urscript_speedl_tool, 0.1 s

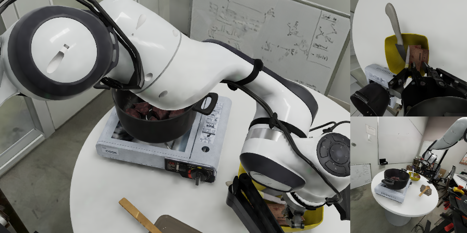R 249 814 469, 1 96 30, -6 30 -95, 26. Camera 941, 0 74 67, 100 0 0

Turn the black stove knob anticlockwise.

speedl(in_tool([-0.010, -0.033, -0.100, -0.05, 0.01, -0.29]), a=5)
rq_move(180)
